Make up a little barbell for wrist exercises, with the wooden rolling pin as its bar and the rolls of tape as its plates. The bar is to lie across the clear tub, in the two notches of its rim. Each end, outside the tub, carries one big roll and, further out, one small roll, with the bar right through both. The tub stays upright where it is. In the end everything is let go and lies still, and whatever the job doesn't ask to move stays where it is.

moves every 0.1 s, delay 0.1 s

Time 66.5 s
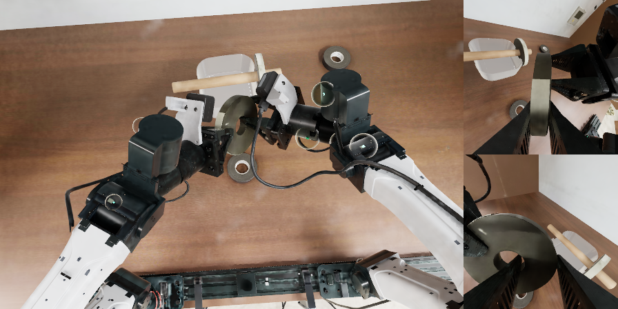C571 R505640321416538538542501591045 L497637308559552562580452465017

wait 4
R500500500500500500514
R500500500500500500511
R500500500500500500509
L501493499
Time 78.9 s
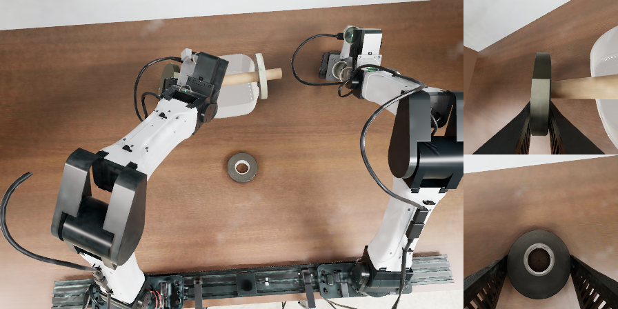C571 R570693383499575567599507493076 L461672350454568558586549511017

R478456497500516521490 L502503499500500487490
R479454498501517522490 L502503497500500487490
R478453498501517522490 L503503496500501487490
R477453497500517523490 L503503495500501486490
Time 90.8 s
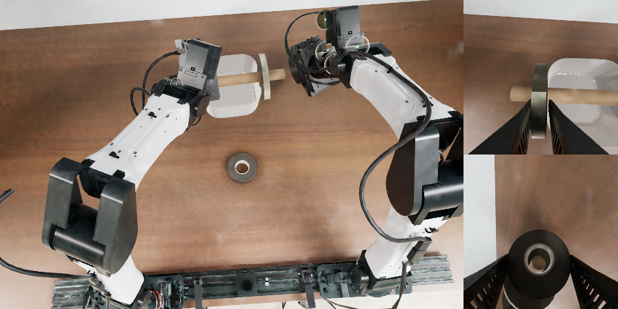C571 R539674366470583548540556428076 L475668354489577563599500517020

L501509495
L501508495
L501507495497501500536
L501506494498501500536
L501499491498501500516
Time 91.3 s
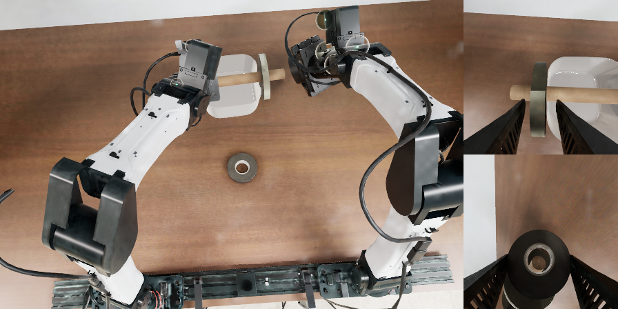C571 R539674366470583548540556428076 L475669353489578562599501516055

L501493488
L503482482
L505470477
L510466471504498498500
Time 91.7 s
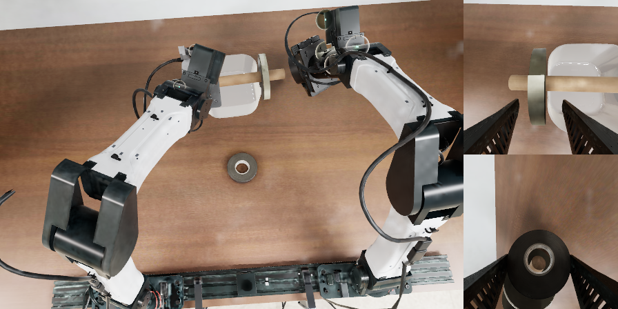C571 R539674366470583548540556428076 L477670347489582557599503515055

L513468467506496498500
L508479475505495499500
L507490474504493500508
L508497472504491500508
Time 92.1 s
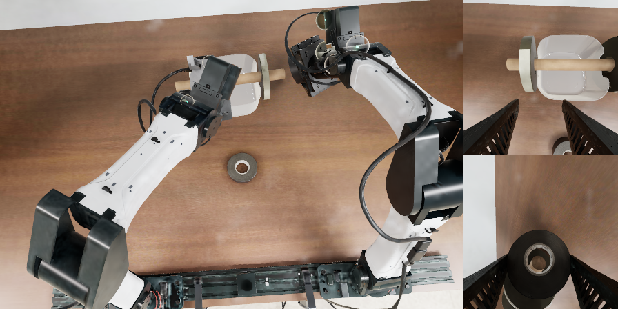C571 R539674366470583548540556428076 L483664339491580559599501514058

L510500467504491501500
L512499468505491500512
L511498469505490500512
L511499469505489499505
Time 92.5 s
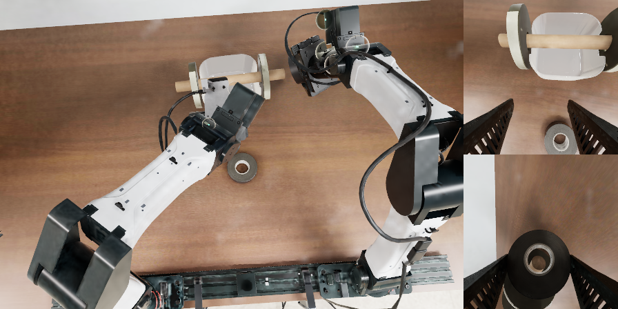C571 R539674366470583548540556428076 L490668327488581557598502518072

L505495480506490499500
L505495480506490499511
L507497477506490499511
L513501470506491499505
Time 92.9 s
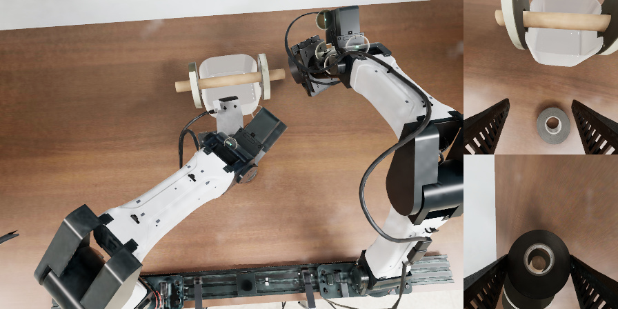C571 R539674366470583548540556428076 L496671317484581557597503524085

L507499480506492499500
L505501482505491499507
L505503482505491500507
L507506481504491501500
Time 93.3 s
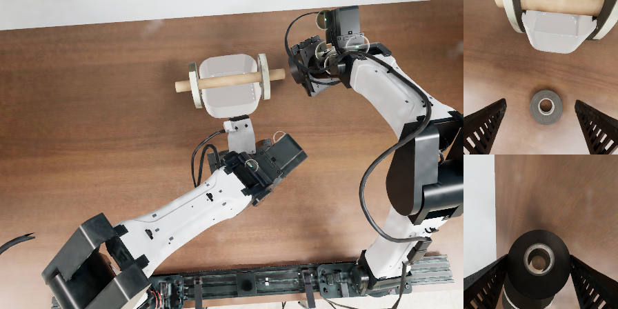C571 R539674366470583548540556428076 L501672308482580557596501528091

L507506484504492501500
L503502493505493500500
L504497497506494499500
L504496497505495499500
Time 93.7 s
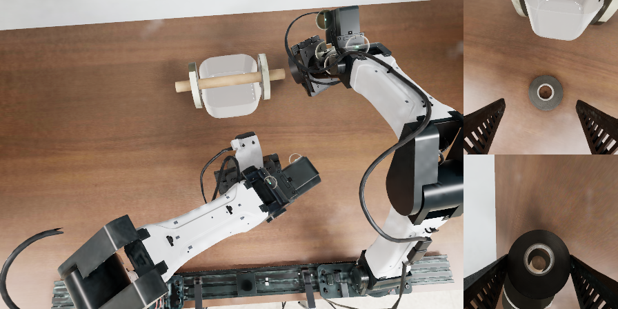C571 R539674366470583548540556428076 L504675302479580556595502532091

L505497497504496500500
L505497499504496500500
L505495500505497499500
L506494501505497499500
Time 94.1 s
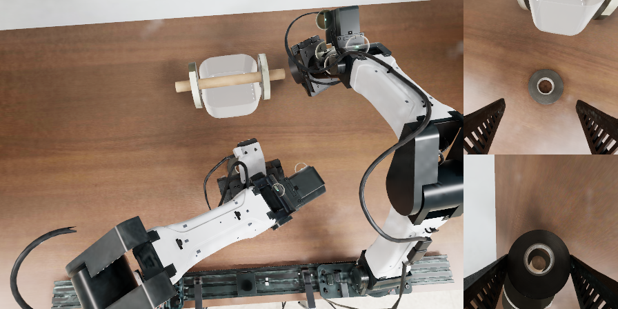C571 R539674366470583548540556428076 L505677298478580556594502535091

L506494500505497499500
L505494501504497500500
L505493504504498500500
L504492507505498499500
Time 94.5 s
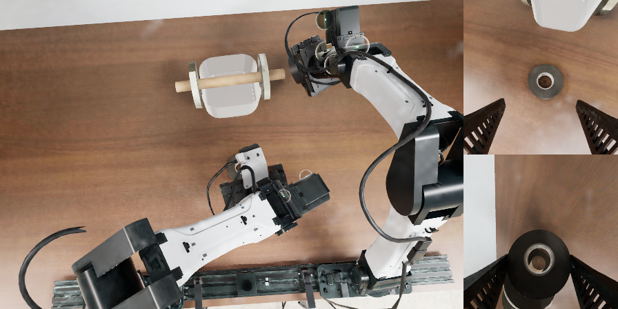C571 R539674366470583548540556428076 L506678296477580556593502536091

L503491507505499499500
L502492507505499500500
L502492507504499500500
L502493506504499500500
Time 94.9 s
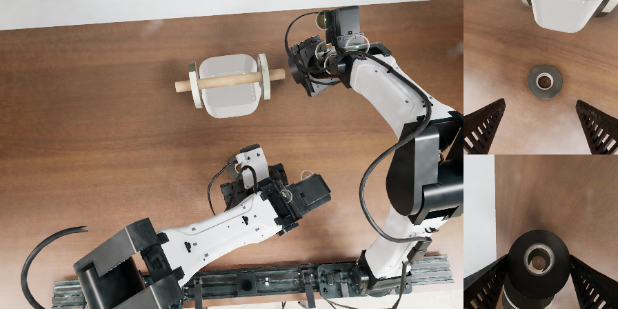C571 R539674366470583548540556428076 L506677297476579557593502537091

L501495504
L500498502
hold
hold
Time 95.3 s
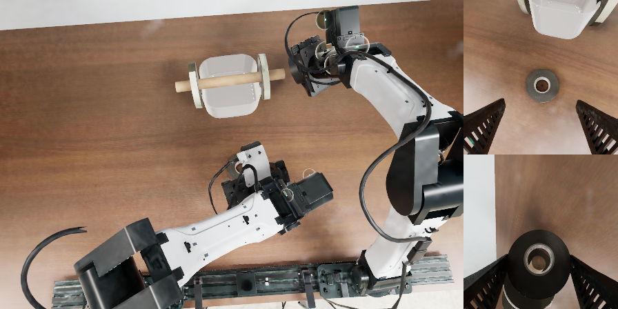C571 R539674366470583548540556428076 L507676298476577559593500537091

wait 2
R498500500 L499503501
R497500500 L498506503
R493499499501498500490 L495513505
R489499499 L493519506
R486499498500497500490 L490527504498501502500
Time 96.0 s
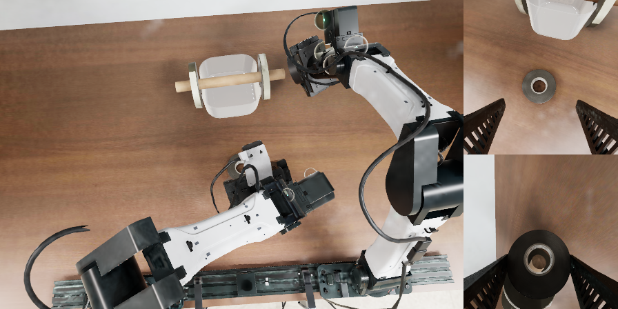C571 R537674365469583547541556428076 L509677299479577560593497537091

R485500498500497500490 L485533503497501504500
R488501500500497500490 L485534502496501505500
R490500501 L486533501496501505500
R493501502 L488529503497500504500
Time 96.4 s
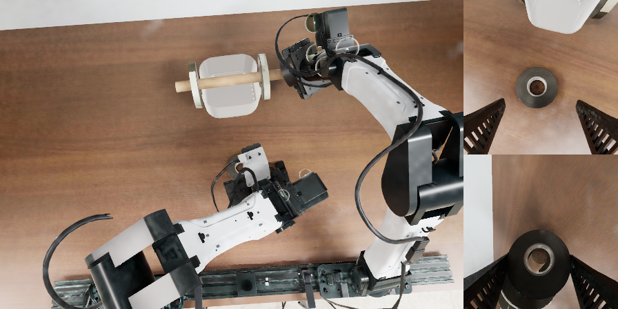C571 R534675364468583545543555429076 L508684301478577560593497537091

R494500503 L487525506497500503500
R494503502500499500490 L486520509497500503500
R495505502 L484517512497501504500
R495506501499499500490 L485515511496501504500
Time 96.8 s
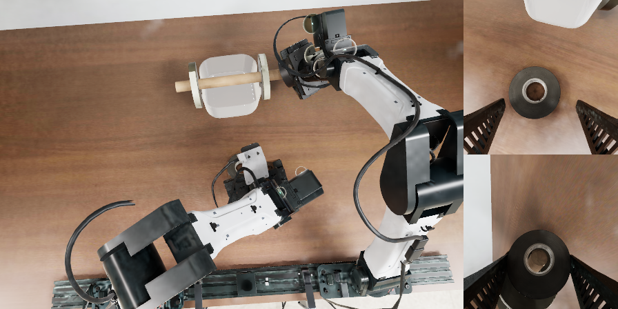C571 R533676364468583545544555429076 L508690304478576561593497538091

R495507501 L485514509496501504500
R496507501498499500490 L488512505496501503500
R496509500 L490511501496501502500
R496508501 L491511499496501502500
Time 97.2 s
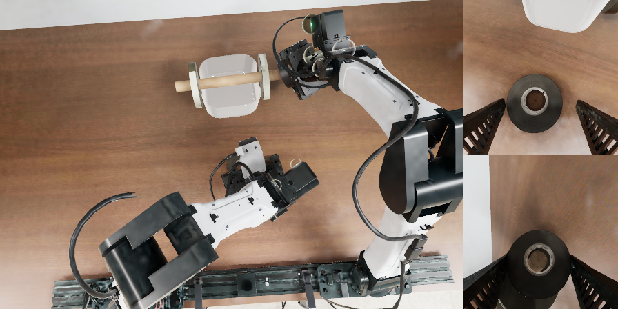C571 R533676365468583545544555429076 L506691307477576561593498537091

R496508500 L491511499496501501500
R496508500 L491511499496500501500
R496508500 L491511498496500501500
R496508500 L491511496496500501500
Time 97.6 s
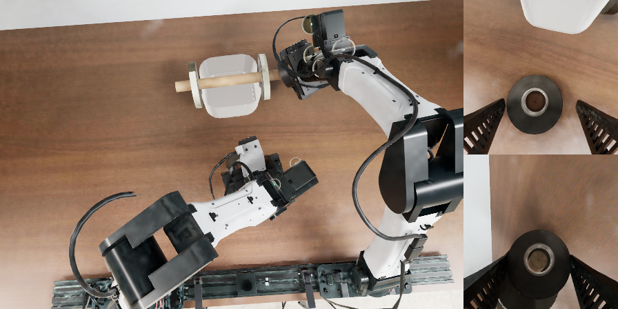C571 R533676365468583545544555429076 L506691308477576561593499537092

R495508500498499501490 L492511496496500501500
R495508500498499502490 L492511496496500501500
R495508499498499503490 L492511496496500501500
R495508498498499505490 L492511495496499501500
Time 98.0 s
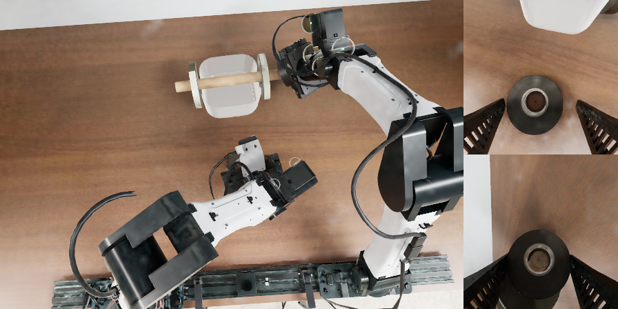C571 R532676366467583545544556429076 L506691308477575562593499536092

R495508498497500506490 L492511495496499500500
R495509497497500507490 L493510495496499500500
R497509496496500508490 L493510495496499500500
R497509495496500509490 L493510495496499500500
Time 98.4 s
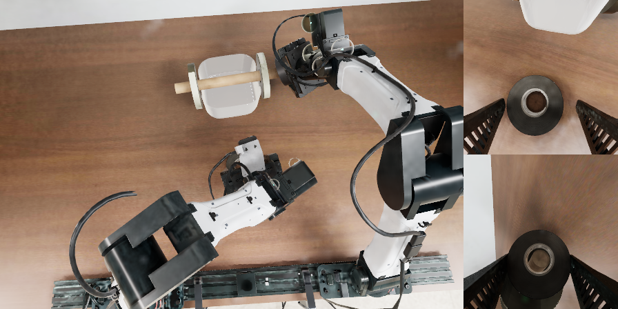C571 R531677367463581546541558430076 L505691308477575562593500536092

R499510493496500510490 L493510495496499500500
R499510493496500510490 L493510495496499500500
R499510492495500510490 L493510495495499500500
R499510492495500510490 L493509495495499500500
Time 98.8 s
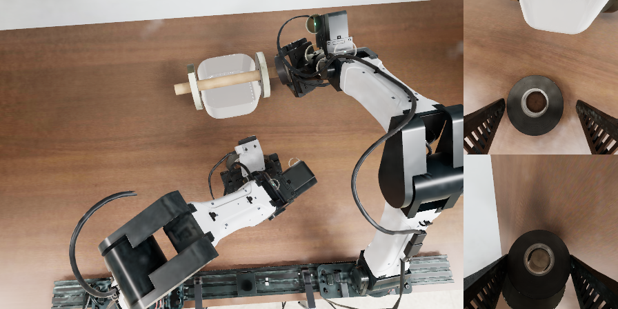C571 R530677367457578546536561430076 L505691308477575562593499536092

R499510492495500510490 L494510495496499500500
R498509492495500511490 L494510495496499500500
R498509492495500512490 L494509495496499500500
R498509492495501514490 L494509495495499500500
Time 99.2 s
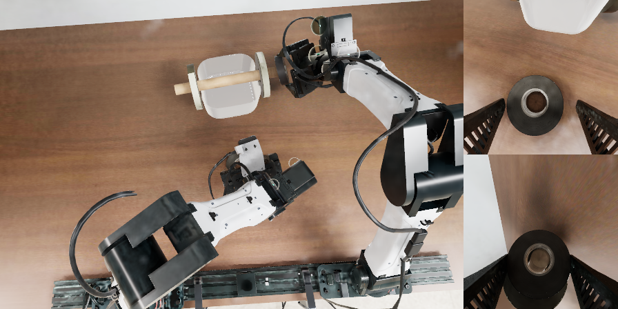C571 R529677367449574545530564429076 L505691308477575562593500536092

R498508492494501516490 L494509495496499500500
R499506492493501517490 L494509495496499500500
R500504491493501517490 L494510495496499500500
R501502491493501516490 L494509495495499500500
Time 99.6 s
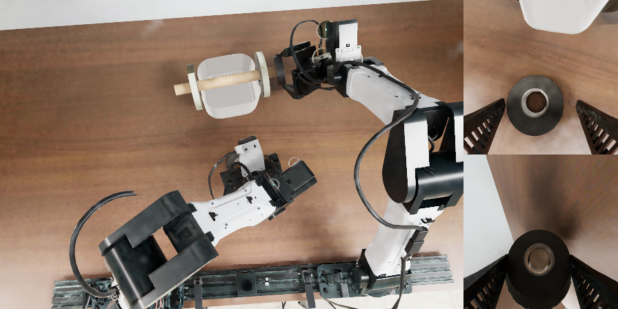C571 R528678367440567544521566428076 L505691308477575562593500536092

R503500491494501514490 L494509495495499500500
R503499492495501511490 L494510495496499500500
R504498492495501508490 L494510495496499500500
R504498494496501506490 L494510495495499500500
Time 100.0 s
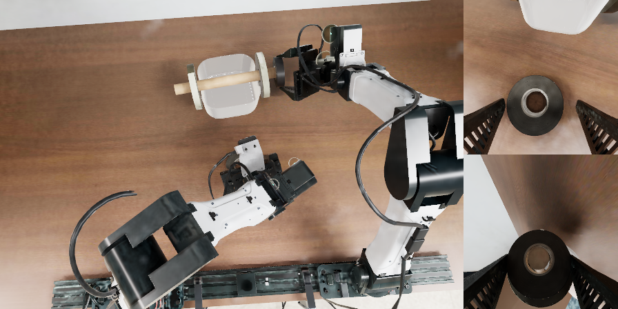C571 R527678366433562542512565425076 L505691308477575562593500536092

R504498495497501505490 L494509495495499500500
R504498495498500504490 L494509495496499500460
R504498495499500503490 L494509495496499500460
R504498496 L498509495496500499460
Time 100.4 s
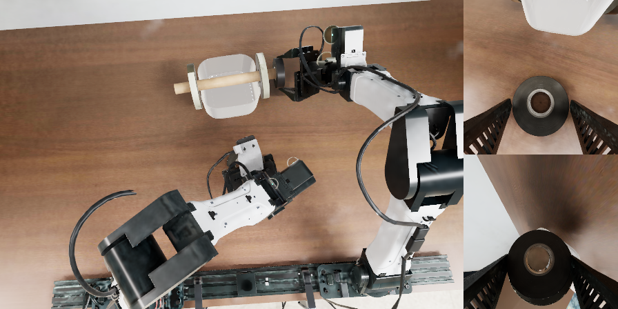C571 R527678365432561541510564423076 L504691308475574562593500536064

R503498498 L497510493495500499460
R503498499 L497509493495500500460
R503498500 L500506495497500500476
R502498500 L501505495497500499477
